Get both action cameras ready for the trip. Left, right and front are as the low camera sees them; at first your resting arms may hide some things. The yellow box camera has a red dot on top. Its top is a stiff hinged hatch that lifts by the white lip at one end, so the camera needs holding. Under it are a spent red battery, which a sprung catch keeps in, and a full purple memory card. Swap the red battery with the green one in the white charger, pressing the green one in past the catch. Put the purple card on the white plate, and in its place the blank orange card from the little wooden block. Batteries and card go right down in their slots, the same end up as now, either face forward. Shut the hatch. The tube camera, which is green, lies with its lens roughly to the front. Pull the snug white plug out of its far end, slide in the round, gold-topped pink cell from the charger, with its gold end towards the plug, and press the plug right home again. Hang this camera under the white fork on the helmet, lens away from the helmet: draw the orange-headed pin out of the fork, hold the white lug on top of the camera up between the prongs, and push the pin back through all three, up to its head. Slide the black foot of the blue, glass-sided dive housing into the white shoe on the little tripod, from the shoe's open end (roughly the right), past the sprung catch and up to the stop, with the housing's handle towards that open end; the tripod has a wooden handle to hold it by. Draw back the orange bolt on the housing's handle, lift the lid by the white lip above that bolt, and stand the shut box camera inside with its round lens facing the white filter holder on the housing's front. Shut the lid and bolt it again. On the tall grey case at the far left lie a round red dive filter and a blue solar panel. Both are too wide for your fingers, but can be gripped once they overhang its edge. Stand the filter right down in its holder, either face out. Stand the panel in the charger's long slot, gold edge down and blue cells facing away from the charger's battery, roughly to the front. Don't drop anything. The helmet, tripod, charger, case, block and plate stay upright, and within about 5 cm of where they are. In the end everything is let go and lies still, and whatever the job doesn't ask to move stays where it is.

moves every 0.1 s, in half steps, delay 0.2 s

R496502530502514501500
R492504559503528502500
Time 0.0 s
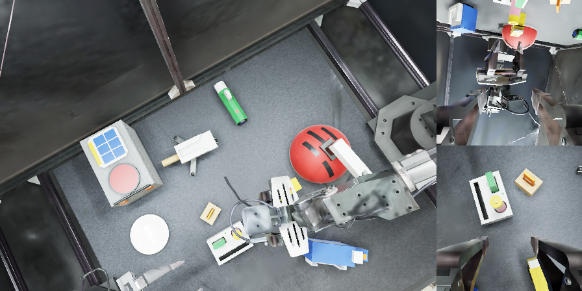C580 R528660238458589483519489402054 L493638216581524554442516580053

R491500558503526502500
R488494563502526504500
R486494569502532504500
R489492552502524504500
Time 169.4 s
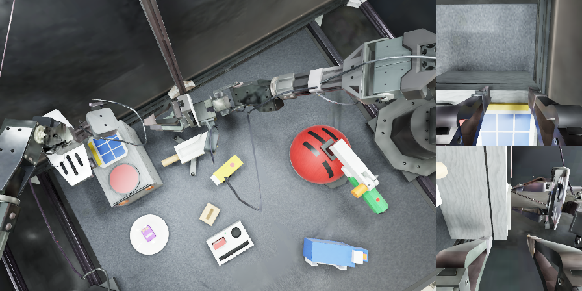C580 R462655292406503467503600500045 L428655274491599496450499586044

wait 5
L504506498498502499500
L510510495497504498500
L511512493496506500500
L508510495
L508510495
L508510495
L508510495
L508510495
L505510496
L502510497
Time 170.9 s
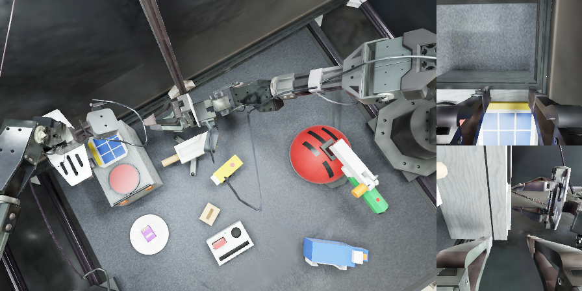C580 R462655292406503467503600500045 L428655274491600496450499587044

L500508496
L500506496
L499504497
hold
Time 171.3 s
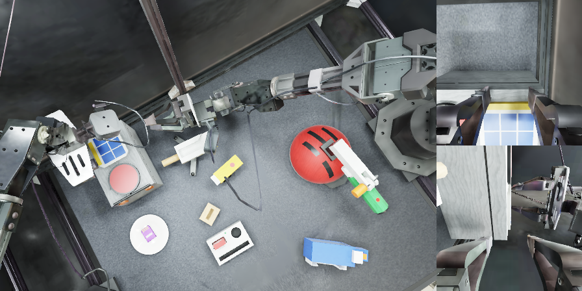C580 R462655292406503467503600500045 L429656274491599495451500587044

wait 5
L506496513506498494500
L512494523512496488500
L519494526512496484500
L525494525512498484500
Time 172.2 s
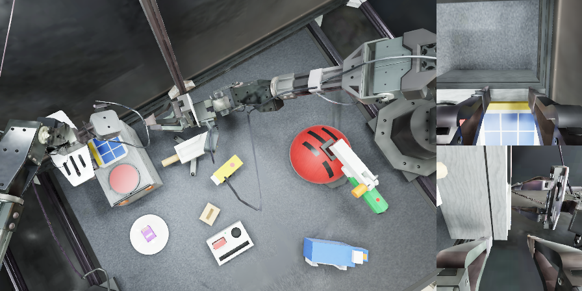C580 R462655292406503467503600500045 L430656274493600496451500587044

L526492523510498483500
L528490524510498483500
L528488524510498483500
L529488525512498484500
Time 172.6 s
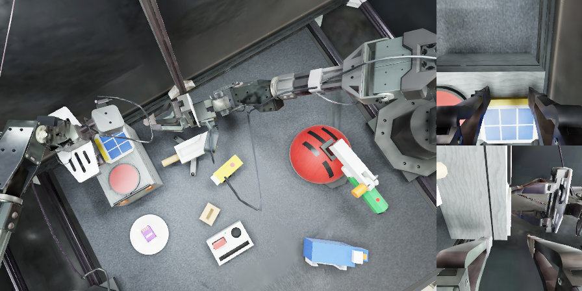C580 R462655292406503467503600500045 L434656277501600501451500587044

L518488520509498489500
L506490513506498494500
L482468484502494501500
L461444457500490504500
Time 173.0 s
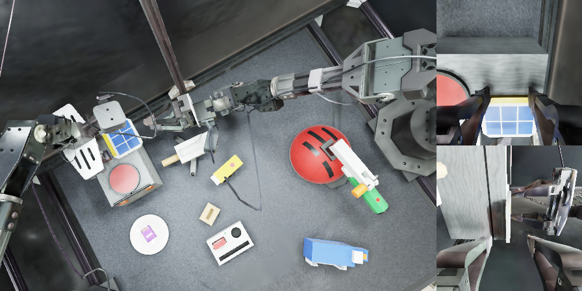C580 R462655292406503467503600500045 L439656280509599505451500587044

L454436437505482499500
L459442433511476490500
L469452436513476487500
L479466454509480489500
